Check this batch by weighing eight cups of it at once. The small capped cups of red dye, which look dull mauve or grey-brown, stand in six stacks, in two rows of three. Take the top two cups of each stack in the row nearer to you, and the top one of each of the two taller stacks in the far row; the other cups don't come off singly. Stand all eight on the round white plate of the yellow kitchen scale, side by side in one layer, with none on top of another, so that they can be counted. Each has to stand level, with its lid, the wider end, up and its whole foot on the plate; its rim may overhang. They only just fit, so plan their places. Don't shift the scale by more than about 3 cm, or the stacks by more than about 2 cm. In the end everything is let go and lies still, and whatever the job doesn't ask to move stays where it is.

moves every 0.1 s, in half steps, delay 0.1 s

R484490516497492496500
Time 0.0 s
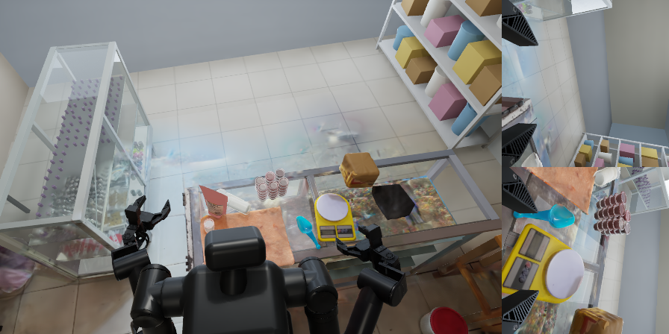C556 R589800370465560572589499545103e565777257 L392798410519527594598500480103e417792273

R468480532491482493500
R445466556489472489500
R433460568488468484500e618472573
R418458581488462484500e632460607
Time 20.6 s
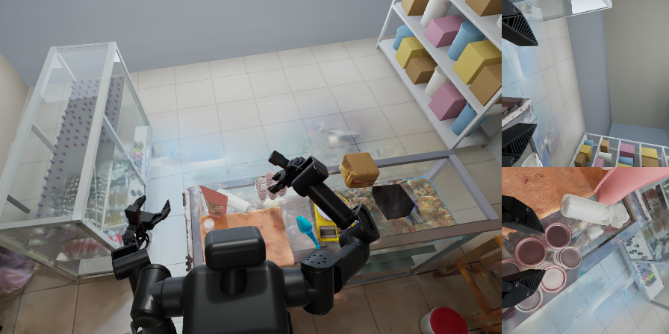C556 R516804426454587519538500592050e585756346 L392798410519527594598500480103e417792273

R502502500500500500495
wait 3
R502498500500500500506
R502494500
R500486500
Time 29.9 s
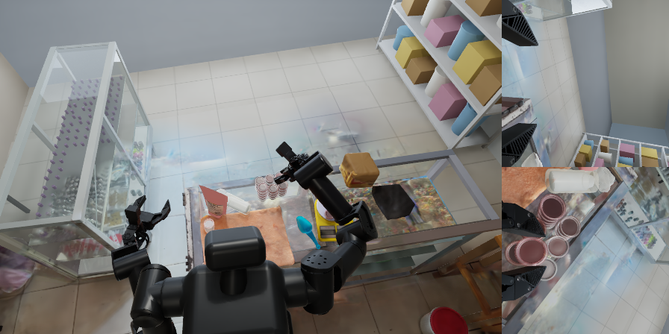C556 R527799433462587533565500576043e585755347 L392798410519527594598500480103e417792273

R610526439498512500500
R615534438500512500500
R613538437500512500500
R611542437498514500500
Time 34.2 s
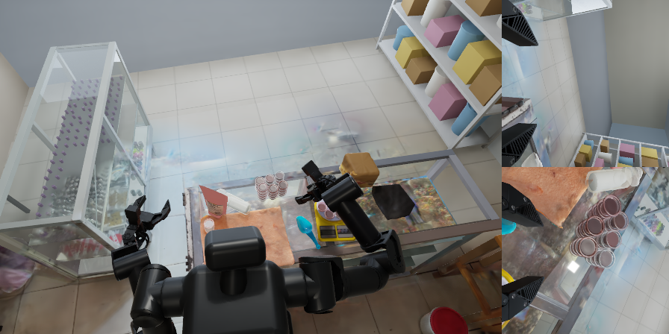C556 R546801414465587535572500570072e599756326 L392798410519527594598500480103e417792273

R374480539502486500490
R382486540502488498493
R387494530500488500492
R398494528500490500495
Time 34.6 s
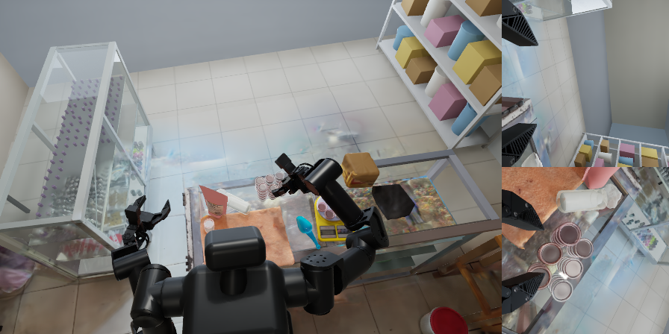C556 R520799421462587532565500576062e589753344 L392798410519527594598500480103e417792273

R419494522500492500500
R436496514500492500500
R469498510
R488500503e499488508
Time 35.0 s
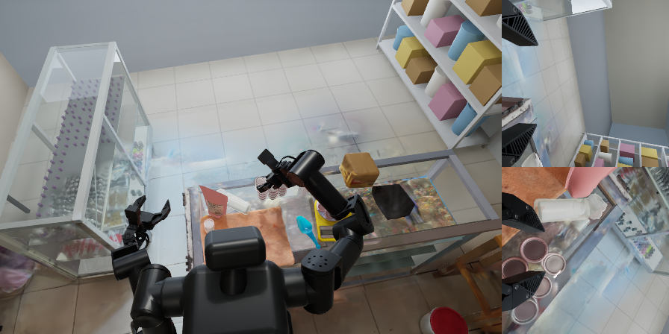C556 R505798425460587531561500579059e580752353 L392798410519527594598500480103e417792273

Re506490503
R506500503
hold
hold
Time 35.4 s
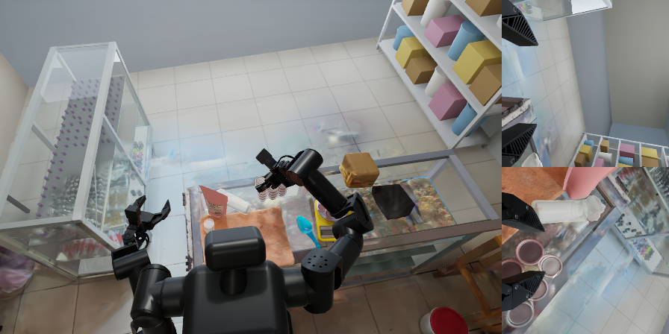C556 R504798425460586531561500580058e580751354 L392798410519527594598500480103e417792273

hold
R502510498
R500518498
R500524498
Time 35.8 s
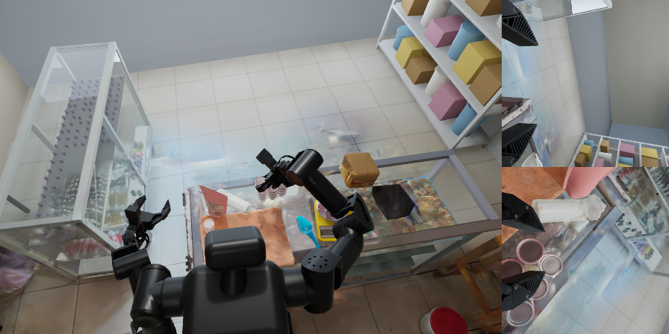C556 R505799425460586531561500579058e580751354 L392798410519527594598500480103e417792273

R500526498e515488496
R502522498e518480498
R508518503
R502510502
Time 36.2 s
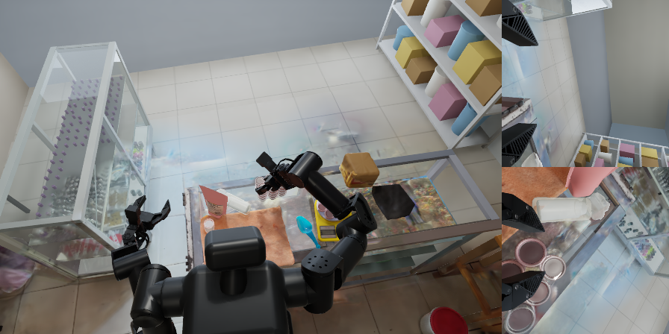C556 R505803425460587530561500580058e582749353 L392798410519527594598500480103e417792273

R500508500
R500504500500502500481e508486501
R500504500500502500481e508486501
R504500502500500498486
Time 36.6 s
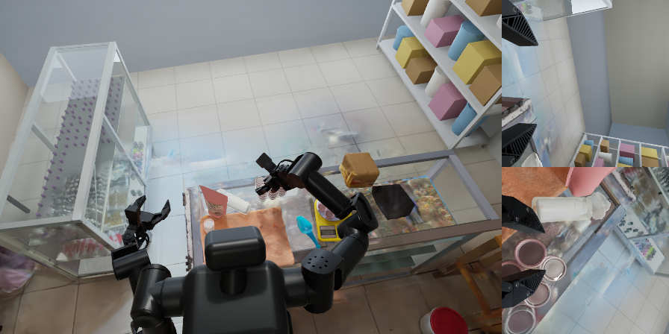C556 R504805424460587530561500579050e583748353 L392798410519527594598500480103e417792273

R502500502500500500495
hold
hold
hold
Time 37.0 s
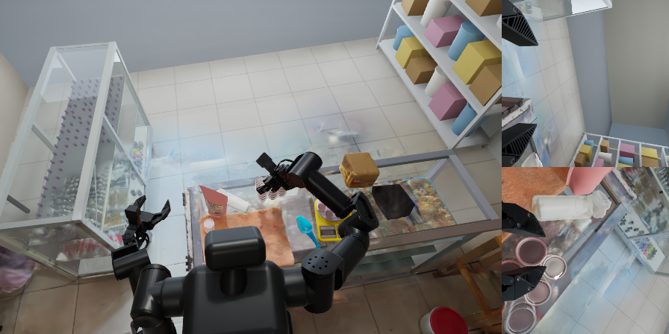C556 R505805425460587530561500579043e584747353 L392798410519527594598500480103e417792273

R500496500500500500507
R500492500
R500486500
R500480500e507474507
R520476500502504500500e523468497
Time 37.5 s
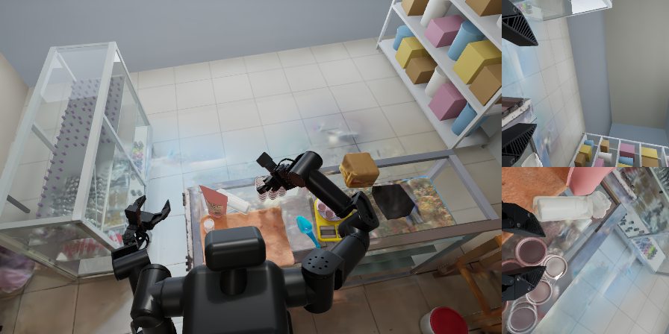C556 R505803424460587530561501579043e585746353 L392798410519527594598500480103e417792273

R552478504502510498500
R579484500500514500500
R593490495500518500500
R614502494500524498500
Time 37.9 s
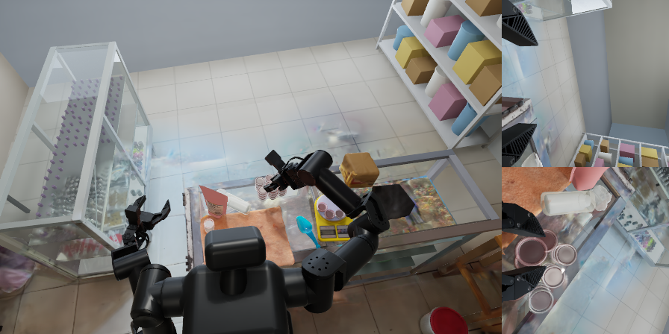C556 R516799424463587533567500574043e592742349 L392798410519527594598500480103e417792273

R620508491500524500500
R630522490500526500500
R635534486500526500500
R633542484498526498500
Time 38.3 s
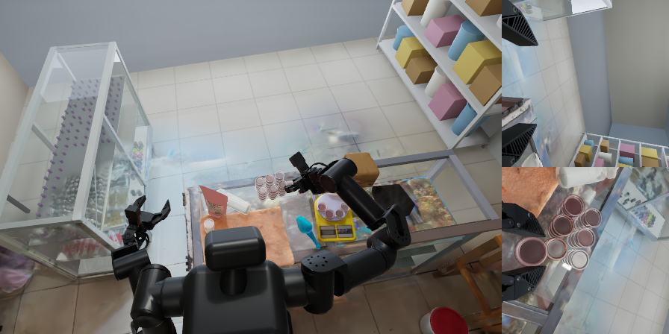C556 R543802423469586541581500559043e605736333 L392798410519527594598500480103e417792273

R633542484498526498500
R619536486498524500500
R611532485496522500500
R584522488498516500500
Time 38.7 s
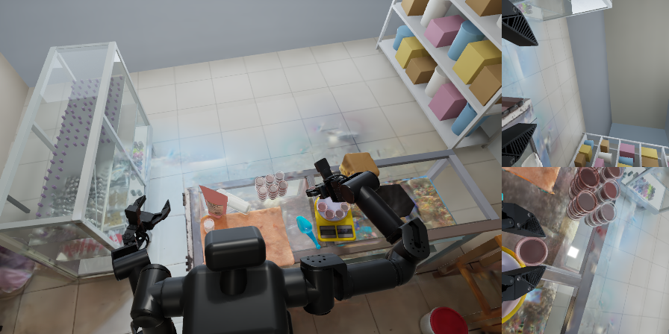C556 R565808422477586545589500546043e611730323 L392798410519527594598500480103e417792273

R570516490498512498500
R535510492498506500500
R511506495
R496502498
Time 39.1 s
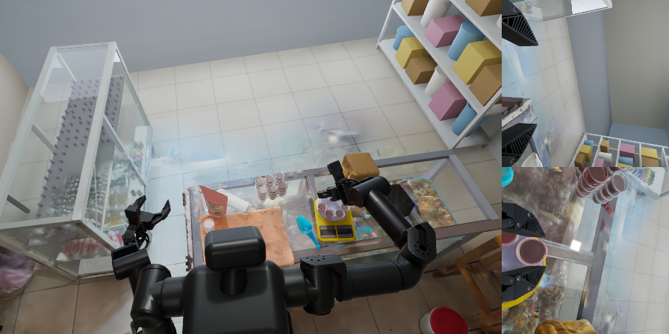C556 R576810421480587546592499540043e613726318 L392798410519527594598500480103e417792273

hold
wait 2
R500510500
R500518500
R500526498
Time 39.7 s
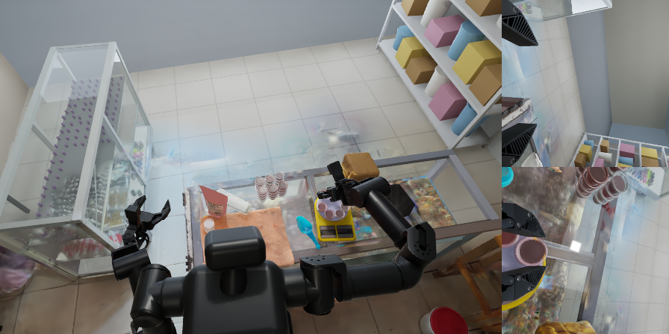C556 R576811421480586546592500540043e613727318 L392798410519527594598500480103e417792273

R500528498
R500526498
R500522498
R498516498
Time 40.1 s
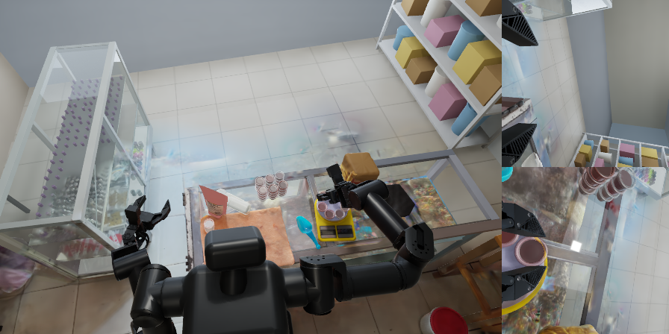C556 R576816420480587546592500540043e613728319 L392798410519527594598500480103e417792273

R499512496
R499506496
R500504496
hold
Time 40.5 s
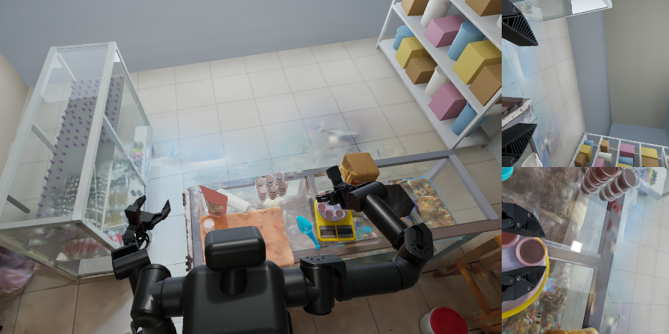C556 R576818420480587546592500540043e613729319 L392798410519527594598500480103e417792273

hold
hold
hold
R500500500500500500533
R500500500500500500533
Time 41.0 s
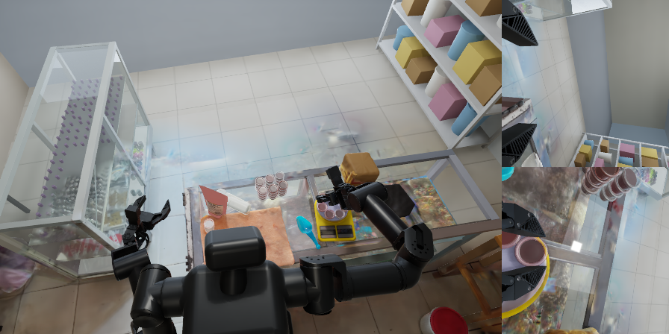C556 R576818420480587546592500540046e613729318 L392798410519527594598500480103e417792273

R500498500500500500526
R500496500500500500510
R500486500
R500476500
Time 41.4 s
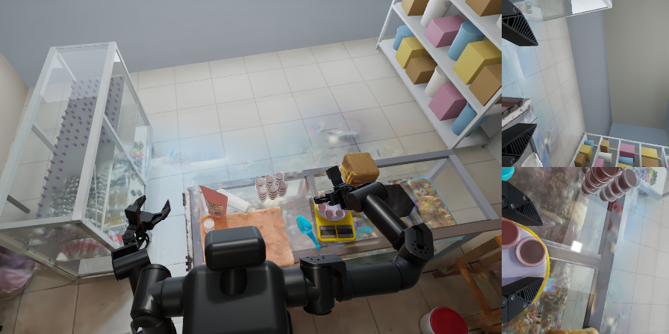C556 R576818419480587546592500540075e613728319 L392798410519527594598500480103e417792273

R481458508500490500500
R462446513502482500500
R432444526504470500500
R418452526502460500500
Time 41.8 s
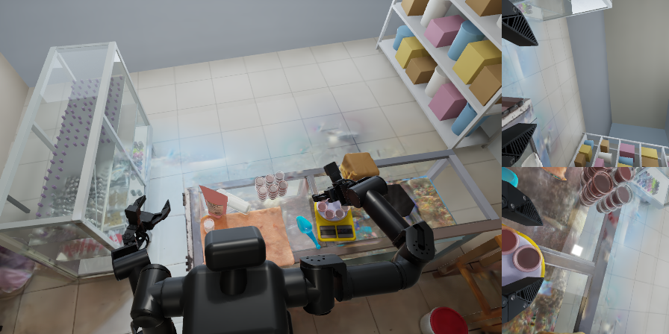C556 R571811420476587543588500548075e612728321 L392798410519527594598500480103e417792273

R398464530502454502493
R395476533502452502493
R388488528502450502488
R392492529502452500491
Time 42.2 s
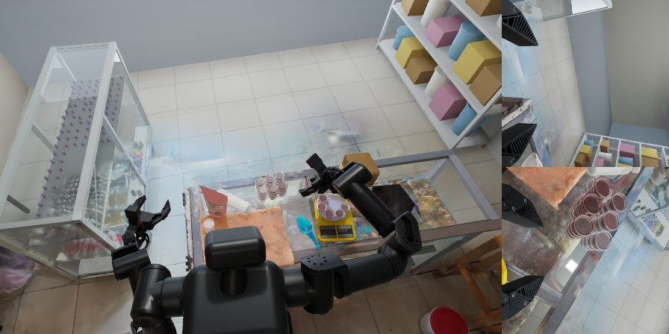C556 R552805425463587533567500575070e607735331 L392798410519527594598500480103e417792273

R400496526500454500490e452532563
R408496525500458502493e450528560
R427498521500468502495
R445498517500474500500
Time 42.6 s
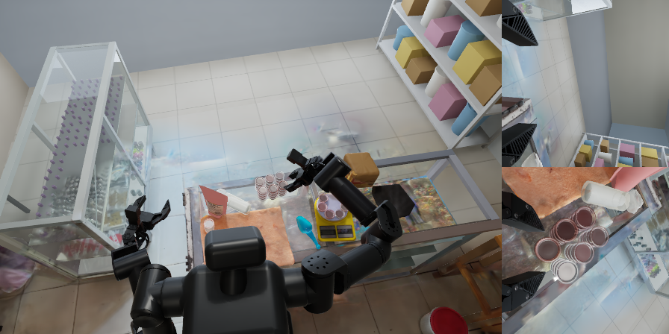C556 R533805429454587520540500592059e598740342 L392798410519527594598500480103e417792273

R470496510500486500500
R491498505
hold
hold
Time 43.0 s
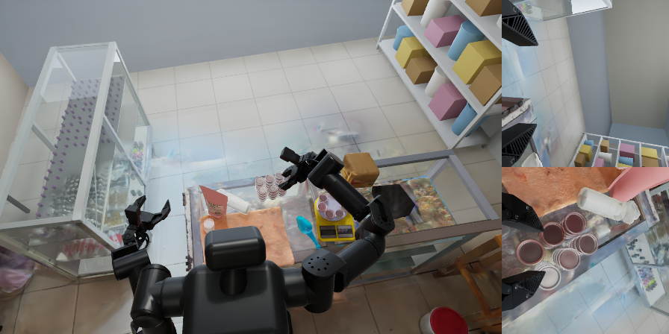C556 R528804431452587515532501595058e594741347 L392798410519527594598500480103e417792273

hold
R502508502
R500516502
R500522500
R500526498
R500522498
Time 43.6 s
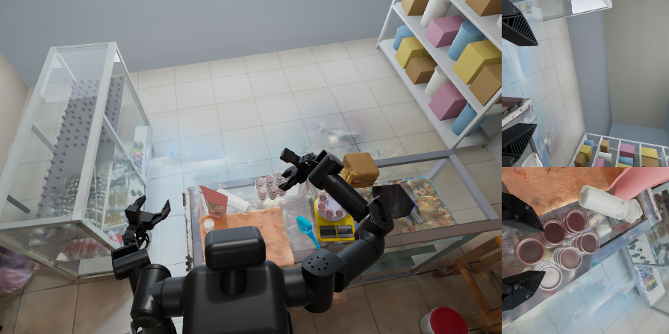C556 R528807431452587516532500595058e594742346 L392798410519527594598500480103e417792273

R500520498
R500514500
R500510500
R498506500500500500482
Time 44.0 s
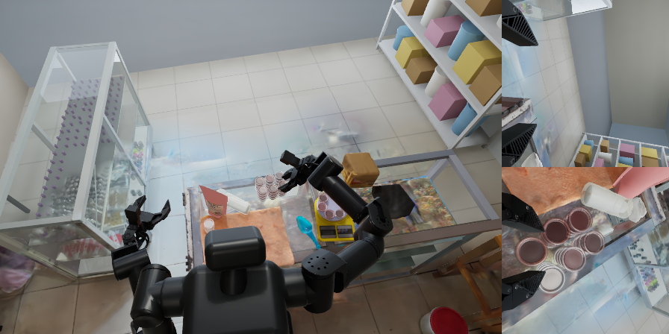C556 R528810431453587515532500595058e594743346 L392798410519527594598500480103e417792273

R500504500502500500482
R500502500500500500486
R500500500500500500494
hold
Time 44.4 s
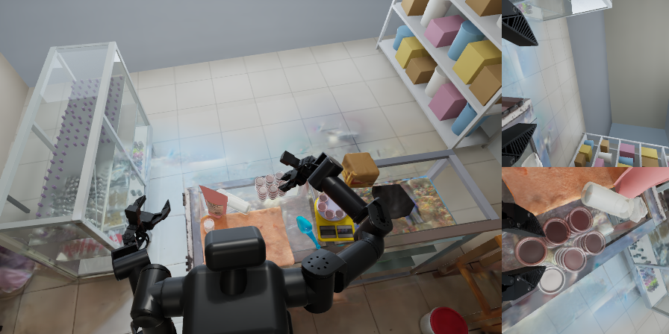C556 R528811431452587516532500595043e594743346 L392798410519527594598500480103e417792273

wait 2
R500496500500500500507
R500494500
R500486500
R500478500
R522476499500498500500
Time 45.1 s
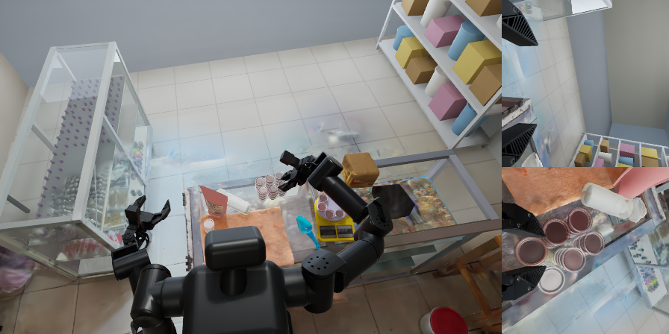C556 R528810431453587516532500595043e594742346 L392798410519527594598500480103e417792273

R545478493500494500500
R580484492500492500500
R600492490500490500500
R623504487500490498500
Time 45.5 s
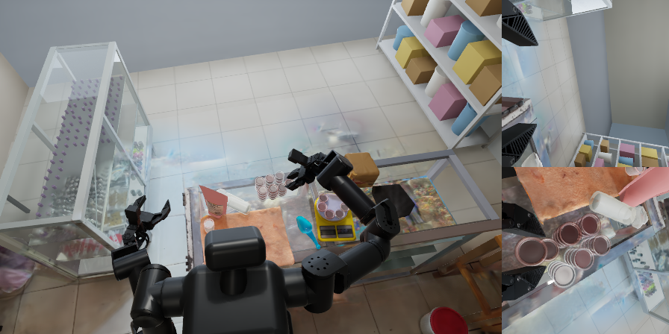C556 R538805429451586513526500597043e598739342 L392798410519527594598500480103e417792273

R629514484500488498500e525500465
R631522482498488498500e516508472
R627524481498488500500
R621522483498488500500
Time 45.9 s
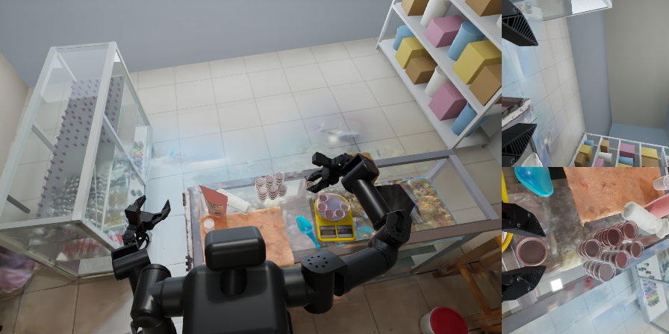C556 R562807426451587508515500599043e603738337 L392798410519527594598500480103e417792273

R615518486500490500500
R588514491500494500500
R569508494500496500500
R534500500
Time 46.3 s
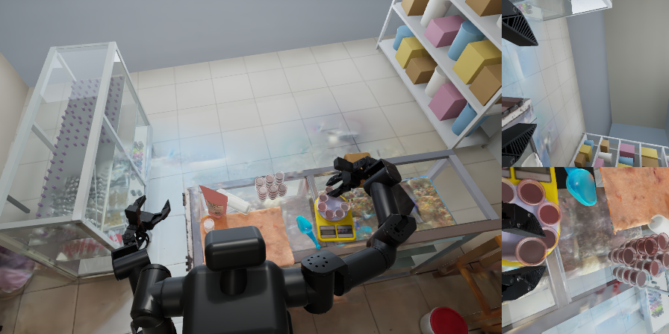C556 R583811423450587503507500600043e602739337 L392798410519527594598500480103e417792273

R512498503
hold
hold
hold
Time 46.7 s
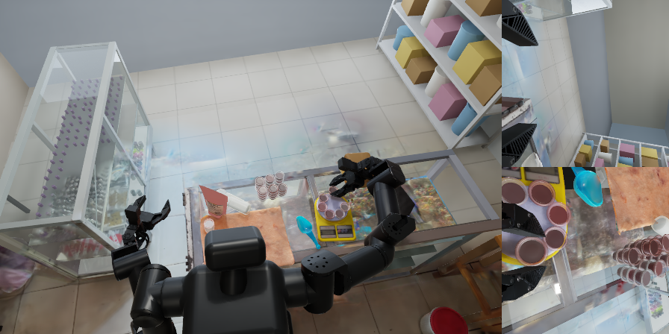C556 R585811423450587503507500600043e600740339 L392798410519527594598500480103e417792273

hold
R500510500
R500520500
R502528500
R502532500
R500530500
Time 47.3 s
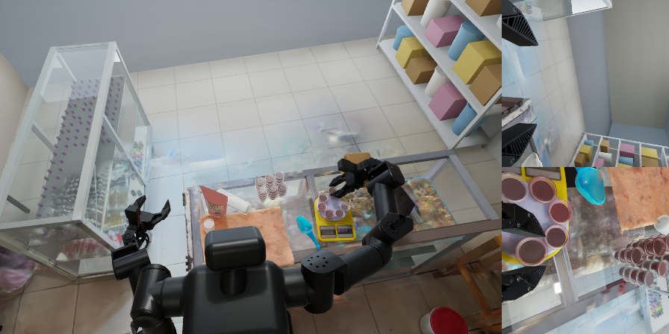C556 R586814423450587504506499600043e599741340 L392798410519527594598500480103e417792273

R498526498
R499518496
R497514496
R497510496
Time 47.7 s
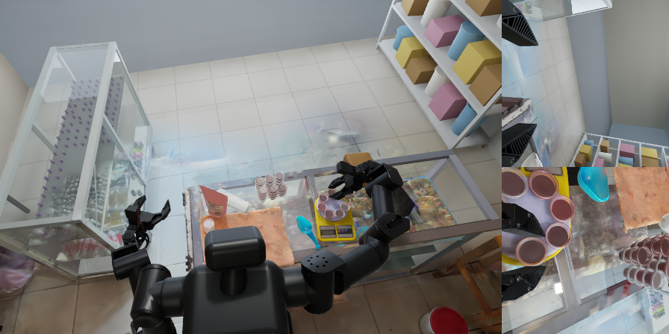C556 R585818423450587504507499600043e598743341 L392798410519527594598500480103e417792273

R497508496
R498506498
hold
hold
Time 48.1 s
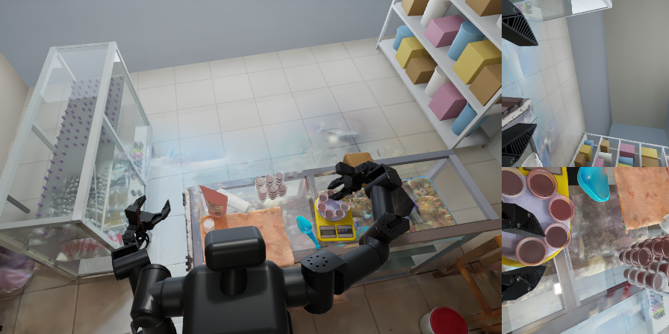C556 R585819423450587504506499600043e598743341 L392798410519527594598500480103e417792273

hold
R500502498498500500534
R500500498498500500534
R500498500500500500526
R500494500500500500510
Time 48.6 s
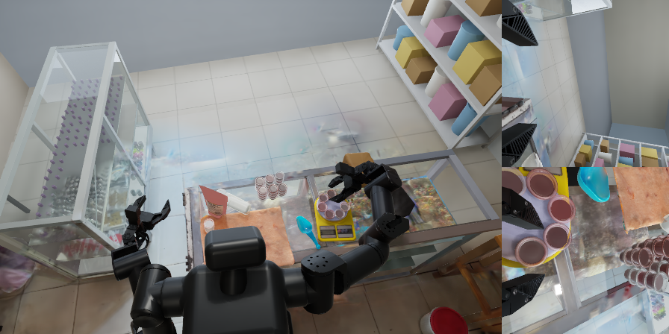C556 R585819423450587503507500600070e598743341 L392798410519527594598500480103e417792273

R502484500
R500476500
R478458501500502500500
R455446503502504500500
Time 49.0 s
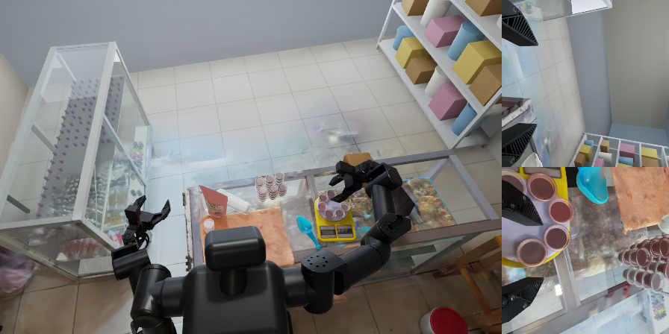C556 R584816423450587503507501600075e599742340 L392798410519527594598500480103e417792273

R425446503502506500500
R409456501500510500500
R389466500500510502495
R381476501500512500495
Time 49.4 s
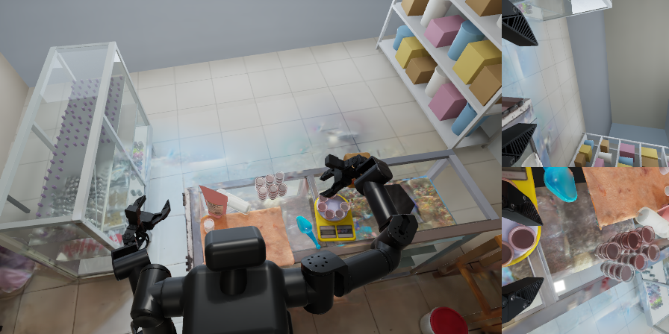C556 R569807424451587508515500599075e604738335 L392798410519527594598500480103e417792273

R371486502500512500491
R365490503502512502493e477532521
R365494503502512502490e466542530
R367498502500512502493
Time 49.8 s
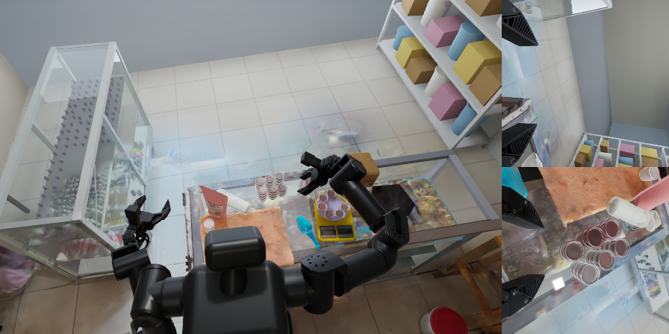C556 R545805426453587513527500596067e601740337 L392798410519527594598500480103e417792273

R379496501500510502492
R389492502502508502495
R413492501500508502500
R429494501500506502500
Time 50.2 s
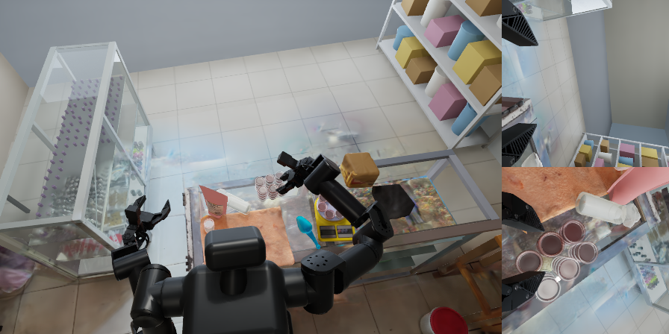C556 R523805426454587517535500594059e593747344 L392798410519527594598500480103e417792273

R461494503
R482494500e490512503
R498496500
R496500498
